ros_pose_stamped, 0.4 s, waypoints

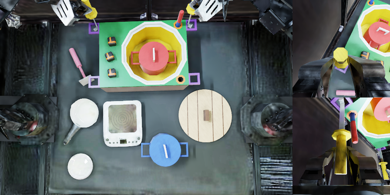R 359 -144 265, 37 48 -80, -78 63 1, 20. L 346 193 260, 27 -54 -80, -89 -46 1, 19. Camera -1 0 851, 11 1 -99, 0 -100 -1
right_pose: {position: {x: 0.3595, y: -0.1439, z: 0.2646}, orientation: {x: -0.409, y: 0.855, z: 0.141, w: 0.286}}
right_gripper: {position: 0.0205}
left_pose: {position: {x: 0.3465, y: 0.1930, z: 0.2604}, orientation: {x: 0.811, y: -0.492, z: 0.269, w: 0.169}}
left_gripper: {position: 0.0188}

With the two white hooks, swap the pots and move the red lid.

right_pose: {position: {x: 0.3611, y: -0.1436, z: 0.2865}, orientation: {x: -0.406, y: 0.853, z: 0.141, w: 0.295}}
right_gripper: {position: 0.0000}
left_pose: {position: {x: 0.3497, y: 0.1937, z: 0.2835}, orientation: {x: 0.809, y: -0.489, z: 0.281, w: 0.166}}
left_gripper: {position: 0.0000}
